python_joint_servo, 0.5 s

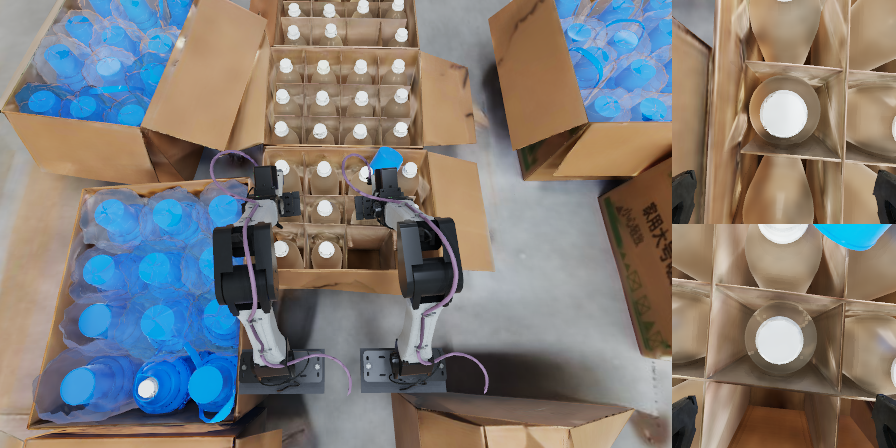R joints 5 122 66 -10 -1 -1, 446 -110 440, 42 4 -91, 10 -99 0, 90. L joints 5 119 66 -12 1 1, 444 186 455, 42 2 -91, 7 -100 1, 90. Camera 57 27 1388, 33 -1 -94, -1 -100 1
right.servo_j([0.089, 2.123, 1.153, -0.170, -0.011, -0.016])
right.gripper.move(0.090)
left.servo_j([0.087, 2.080, 1.157, -0.215, 0.014, 0.014])
left.gripper.move(0.090)

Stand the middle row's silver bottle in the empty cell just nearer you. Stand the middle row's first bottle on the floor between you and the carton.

right.servo_j([0.100, 2.177, 1.195, -0.139, -0.003, 0.001])
left.servo_j([0.079, 2.133, 1.191, -0.179, 0.008, 0.004])
